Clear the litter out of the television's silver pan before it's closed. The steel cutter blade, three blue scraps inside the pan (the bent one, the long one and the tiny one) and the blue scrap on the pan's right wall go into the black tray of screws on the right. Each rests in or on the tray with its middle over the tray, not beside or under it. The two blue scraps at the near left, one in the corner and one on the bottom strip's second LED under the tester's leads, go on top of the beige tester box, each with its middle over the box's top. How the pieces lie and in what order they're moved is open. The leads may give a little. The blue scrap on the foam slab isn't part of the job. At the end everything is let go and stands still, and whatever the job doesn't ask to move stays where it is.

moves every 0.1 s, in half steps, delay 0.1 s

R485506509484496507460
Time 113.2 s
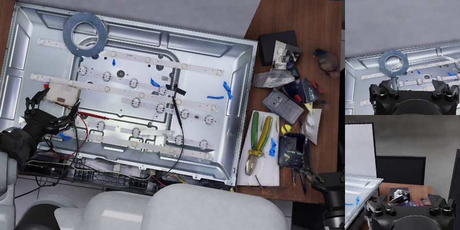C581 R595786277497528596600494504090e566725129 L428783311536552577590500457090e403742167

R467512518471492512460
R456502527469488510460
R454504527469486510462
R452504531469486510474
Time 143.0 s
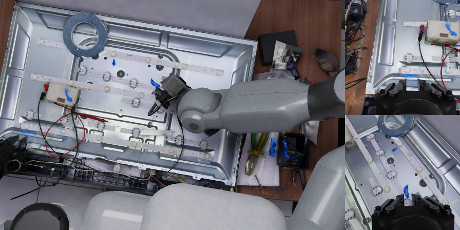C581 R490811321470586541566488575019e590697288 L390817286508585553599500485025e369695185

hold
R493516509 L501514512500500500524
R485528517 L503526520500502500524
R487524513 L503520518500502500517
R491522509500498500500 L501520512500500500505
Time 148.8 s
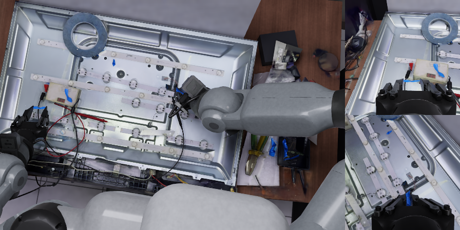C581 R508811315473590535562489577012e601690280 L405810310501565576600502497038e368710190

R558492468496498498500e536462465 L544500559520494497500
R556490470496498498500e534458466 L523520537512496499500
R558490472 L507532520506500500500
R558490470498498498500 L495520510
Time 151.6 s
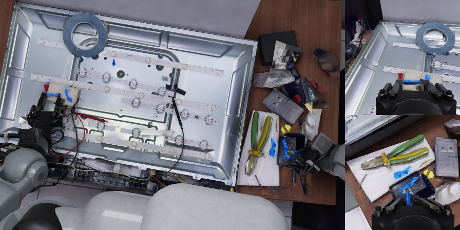C581 R592825272486598515555496583012e631671227 L411814317500558582600500500038e367720196

R508526497500500502500
R504516498
R496514502
R492514505e511530483
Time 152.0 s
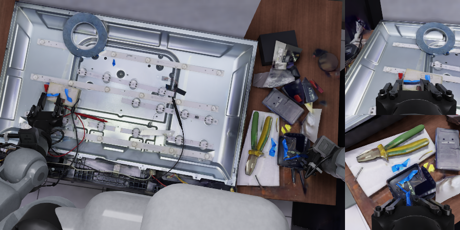C581 R594829270486598514556496583012e633676225 L411814317500558582600500500038e367720196

R492512507e510532477
R490508507
R492508507
R492508507
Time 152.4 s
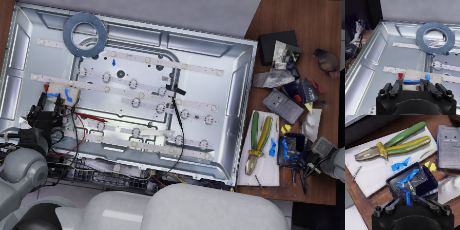C581 R594832270486598514556496583012e634681223 L411814317500558582600500500038e367720196

R493508509e504520494
R493506509e505518490
R492500507
R494498504
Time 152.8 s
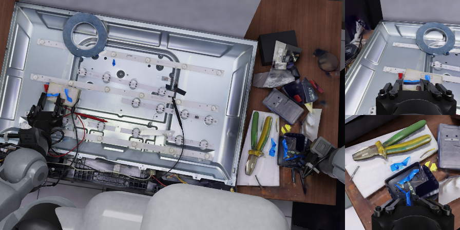C581 R594834271486598514556496583012e635683222 L411814317500558582600500500038e367720196

R494496504
R492496507
R492496507
R492494507
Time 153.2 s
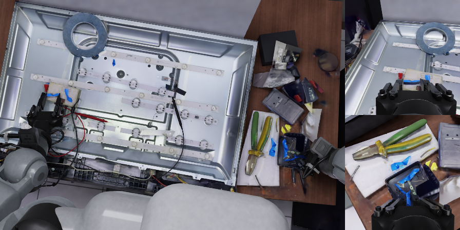C581 R594834271486598514556496583012e635683222 L411814317500558582600500500038e367720196

R494496504
R494496504
R496498502
hold
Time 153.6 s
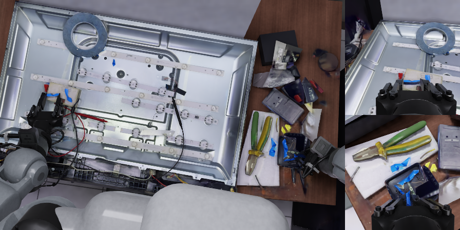C581 R593834271485598514556496583012e635683222 L411814317500558582600500500038e367720196

hold
hold
R500492500500498500508 L500494500500500500514
R500486500500500500508 L502488500500500500509
R500474502500500498506 L504476502500500500506
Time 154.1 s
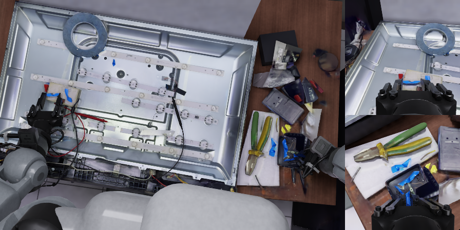C581 R593832271485598514555496583017e635682221 L411813318500557582600500499047e367720196

R498464500 L504468502
R478460506502496502500e498480478 L527478510494498500500
R465458510504492504500e497482488 L547494517488498499500
R447464512504490506500 L568494529488500497500
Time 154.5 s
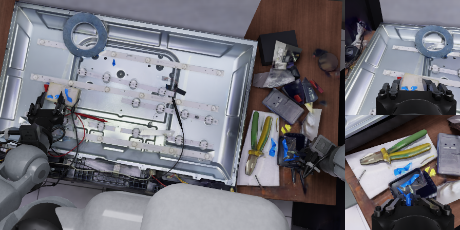C581 R589825272484598515553496585019e634679219 L415810319499562579600501501048e367722200

R441470510502488504500 L566496531486498499500
R435472513502488504500 L570494531486498499500
R432474509502488504500 L570494531486500499500e519576569
R434476509502488504500 L570496531486500497500
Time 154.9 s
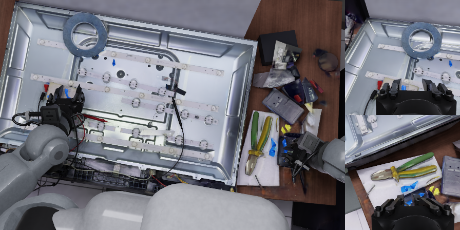C581 R577819275480597515545495589019e634677221 L428810323497571571600501503048e369735213

R434478507502488504500 L568498533488498497500
R434480509502488504500 L566500533486496499500e538572586
R430482507502486504500e482482563 L568502531486498499500e541560595
R430488507502486504500e477480574 L564500534488500499500
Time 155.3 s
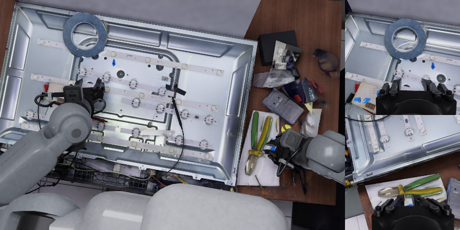C581 R563814278476596516538494592019e632676229 L441810329497578563600501505048e377751228

R432490505502486502500 L562504530486498499500
R430494507502488502500 L552502528488498499500e541532577
R428496507502486504500 L546502525490498499500e524508579
R428500505500486504500e463496579 L519502515
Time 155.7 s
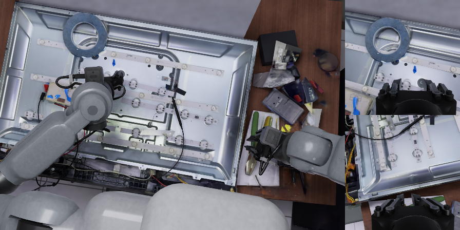C581 R549812280472595516530493595019e627675243 L452811333496584555600500506048e385759241

R428502507502488504500e458496581 L509500507
R430504507502486502500 Le478472526
R430504505500486504500 Le470462532
R430504509502486504500 L496500502
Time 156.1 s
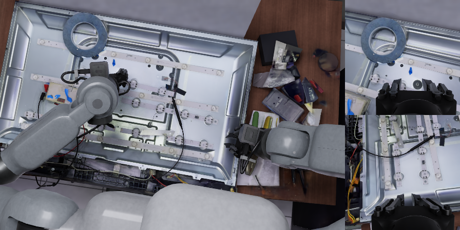C581 R535812282468594514522493597019e620675257 L453811334496584554600500507048e384756247

R433506513504488504500
R431506511502488504500e448508566 L496502500e476464526
R429506511502488504500e442506566 Le470452536
R431506513504486502500 L494498502
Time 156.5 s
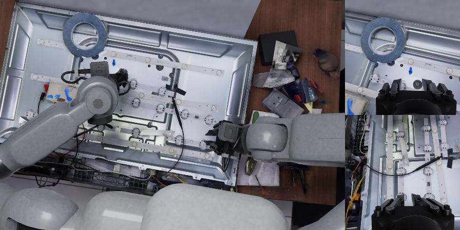C581 R521812284464592514514491599019e612677268 L453811334496584554600501506048e381752251

R435504511502488502500
R458504507502492502500 Le482464525
R466506508502494502500 Le478458532
R466506508502496502500 L496498504
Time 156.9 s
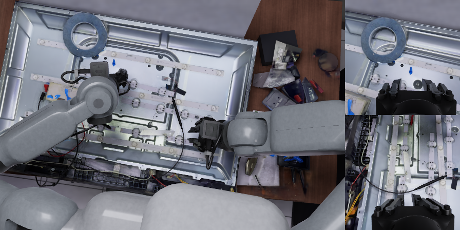C581 R511813286461591512507490599019e604679276 L453811334496584554600501506048e379749254

R466504508502496502500e466500526
R474504506500496500500e468496524
R488504507 Le486468523
R490504507502498500500 Le486466523
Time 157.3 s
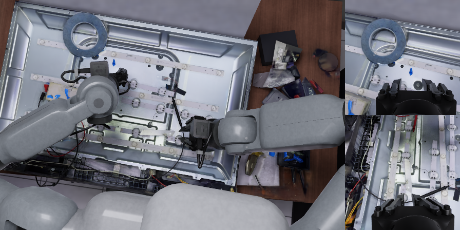C581 R505813287460591512505489599019e599680280 L454812334497584554600500506048e378746256

R488506505 L496498502
R488506505502498500500
R488504507
R490504507500498500500
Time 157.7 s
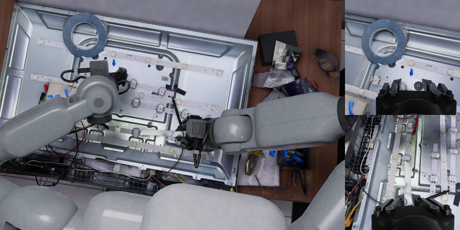C581 R502814287459591512503488599019e597680282 L454812334496584554600500506048e377743258

R490504507 Le491478515
R490506505500498502500e483496509 Le491476515
R494504502e486496507
R504504504
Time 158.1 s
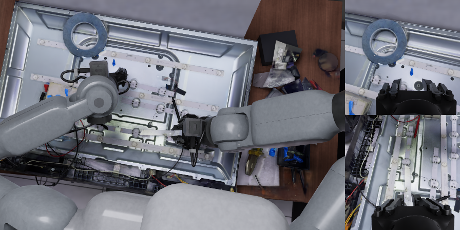C581 R500814287458590511501488599019e595680283 L453811334496584554600501506048e376741259

R504502504
R504504504
R504502504
R504502504
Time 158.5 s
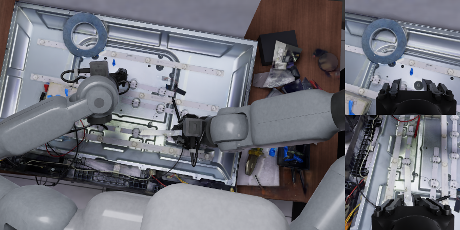C581 R500814288458590511501488599019e595680283 L453811334496584554600501506048e376741260

hold
hold
hold
hold
R482514503500500500506 L499516512500500500468
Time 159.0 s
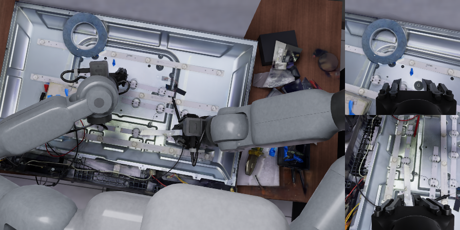C581 R501815288458590511502488599019e594681284 L453811334496584554600501506048e376741260

R466528504500500500506 L500528522500498500468
R470522498 L497524518500498502477
R474520496 L499520514500498500493
R474522502 L499522516
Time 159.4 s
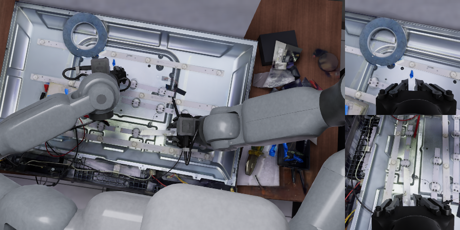C581 R496819289459590512502488599024e590685287 L454816337496584554600500507016e378742261

R474522500 L497522516
R478518498 L497520512
R484512497 L499512508
R488510499 L500510506e503496510
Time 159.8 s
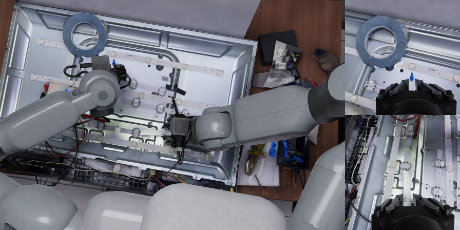C581 R492822289459590511502488599024e587689289 L453819340496584554600500508016e378743261

R490510501e500524502 L500510506e503494512
R490510499e502526502 L496510504
R490510499 L496510504
R492512501 L498510506
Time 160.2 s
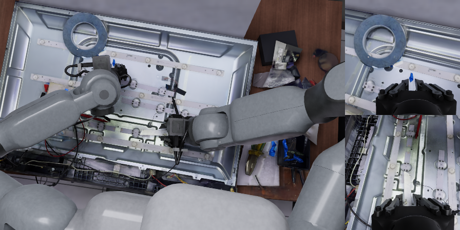C581 R491824289459590511502488599024e586691289 L453821340496584554600500507016e379743262

R492510501 L500510504
R492506499 L500506502
R496504498 L498504500
R498502498 L498504500
